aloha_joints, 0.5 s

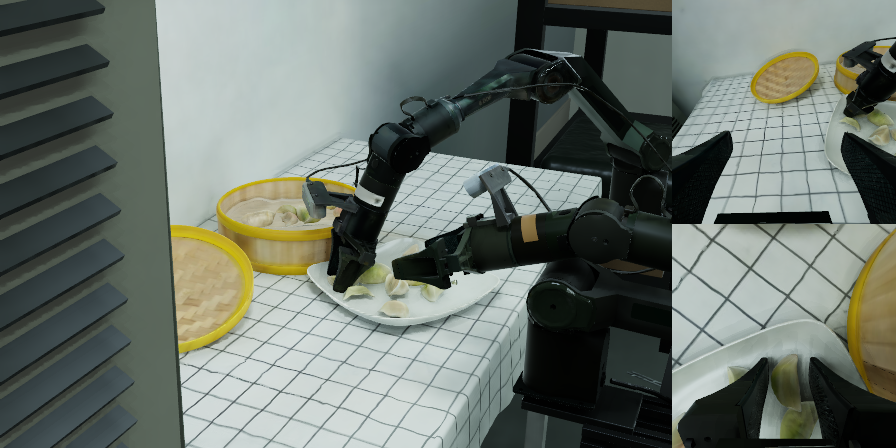R joints 52 140 -114 -12 47 24, 358 136 24, 33 20 -92, 59 -81 4, 37. L joints 0 0 0 -3 23 9, 174 297 160, 94 2 -33, -3 -99 -16, 99. Camera -156 1245 619, 39 -84 -38, -91 -42 0
[0.003, -0.008, 0.003, -0.045, 0.407, 0.157, 1.00, 0.911, 2.444, -1.985, -0.215, 0.824, 0.413, 0.37]

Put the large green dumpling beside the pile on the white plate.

[0.003, -0.008, 0.003, -0.045, 0.407, 0.157, 1.00, 0.910, 2.426, -1.977, -0.219, 0.819, 0.414, 0.37]
